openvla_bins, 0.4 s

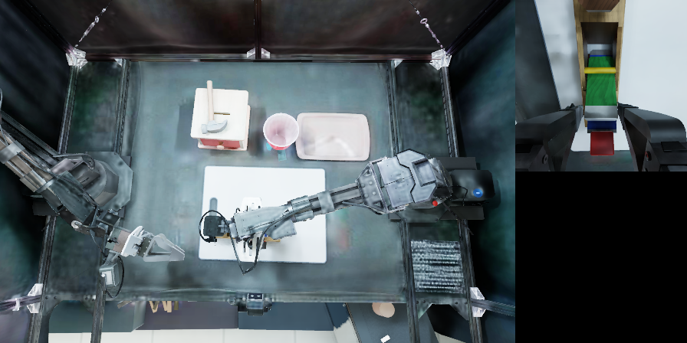R 6 157 873, 15 23 96, 7 -97 22, 34. L -172 186 725, 89 43 11, 18 -11 -98, 36. Camera 974, -1 -23 -97

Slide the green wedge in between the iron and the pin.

121 129 131 128 128 128 0 128 128 128 128 128 128 152
